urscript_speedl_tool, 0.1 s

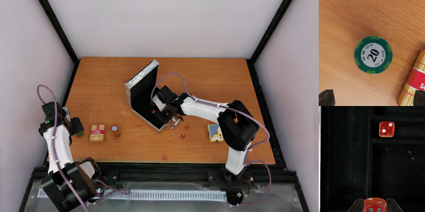R 8 858 468, -31 91 27, 65 -1 76, 14. L -411 817 373, -19 91 37, 88 -1 47, 58. Camera 934, -1 85 52, 100 1 0

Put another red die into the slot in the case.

speedl(in_tool([0.107, 0.052, 0.051, 0.00, -0.02, 0.07]), a=5) # right
rq_move(255) # right
speedl(in_tool([0.000, 0.000, 0.000, 0.00, 0.00, 0.00]), a=5) # left
rq_move(87) # left
